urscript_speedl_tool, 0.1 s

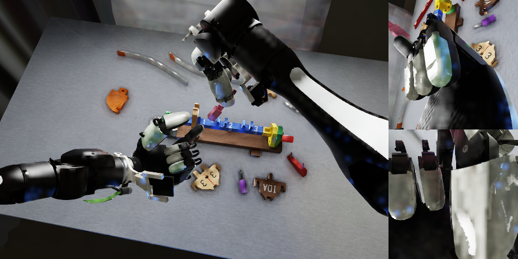R 66 560 310, -9 84 -53, 7 -52 -85, 5, tips 39 88 65, 42 60 72, 24 77 -1, 40 74 -13, 55 71 -26. L -5 551 254, 56 -30 77, 52 85 -5, 35, tips 19 -101 84, 22 -43 89, 15 -74 14, 32 -73 3, 49 -72 -7. Camera 750, 0 92 40, 100 0 0

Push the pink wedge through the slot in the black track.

speedl(in_tool([0.000, 0.000, 0.000, 0.00, 0.00, 0.00]), a=5) # right
rq_move(255) # right
set_thumb([0.000, 0.000, 0.000]) # right
set_index([0.000, 0.000, 0.000]) # right
set_middle([0.000, 0.000, 0.000]) # right
set_ring([0.000, 0.000, 0.000]) # right
set_little([0.000, 0.000, 0.000]) # right
speedl(in_tool([0.024, 0.031, 0.034, -0.03, -0.77, -0.96]), a=5) # left
rq_move(170) # left
set_thumb([0.000, 0.000, 0.000]) # left
set_index([0.000, 0.000, 0.000]) # left
set_middle([0.000, 0.000, 0.000]) # left
set_ring([0.000, 0.000, 0.000]) # left
set_little([0.000, 0.000, 0.000]) # left
